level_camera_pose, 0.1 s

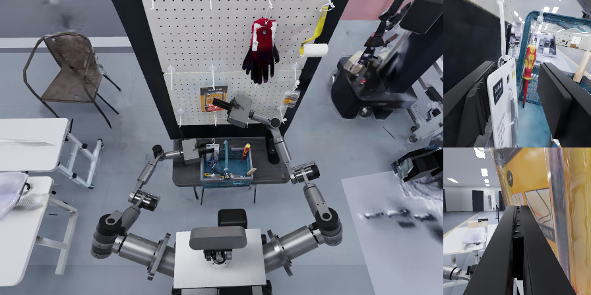R -31 860 714, -94 -21 25, 26 -1 96, 0. L -65 1205 664, 98 -1 21, 20 -14 -97, 36. Camera 1399, 0 88 48, 100 0 0
R492715428406479525526499596000 L484801416598499521520486403036

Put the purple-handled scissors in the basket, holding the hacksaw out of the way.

R492715428406478526527499596000 L475794414598499521520486403036
